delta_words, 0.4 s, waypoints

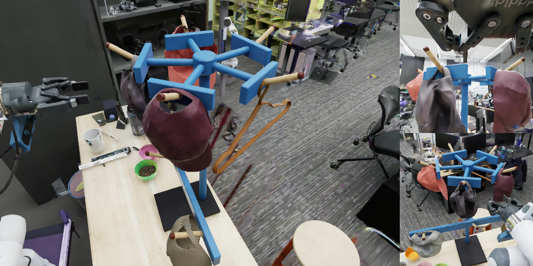R -285 328 520, 93 9 35, 36 0 -93, 64. Camera 1039, 0 67 75, 100 0 0

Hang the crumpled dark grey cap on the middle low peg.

R left 67 down 36 away 138 tipnear 3 cw 15 tipleft 13 open 1
